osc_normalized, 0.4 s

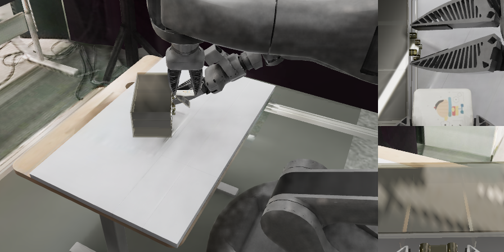R 571 -135 86, 74 41 -53, 48 -88 0, 46. L 498 -56 179, 11 -21 -97, -88 -48 0, 53. Camera 56 753 811, 36 -68 -64, -88 -48 1

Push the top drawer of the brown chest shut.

[0.000, 0.000, 0.000, 0.000, 0.000, 0.000, 0.55, -0.007, 0.000, -0.002, 0.003, 0.005, -0.003, 0.20]
